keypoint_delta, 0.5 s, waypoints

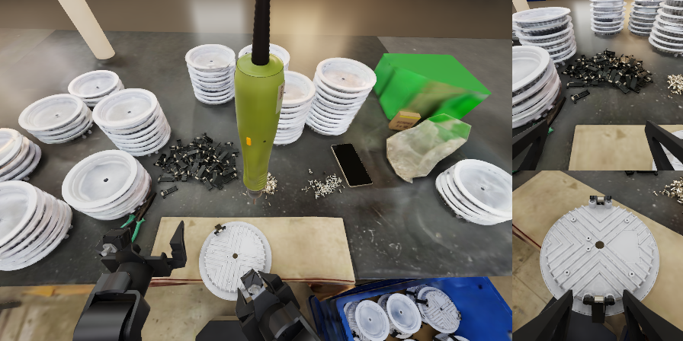R 2 474 10, -42 71 57, 81 0 59, 51. L -203 414 115, -2 35 94, 100 3 0, 99. Camera 534, 2 85 53, 100 -2 0

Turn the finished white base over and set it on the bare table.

R477520422548505553534430554 L501502499
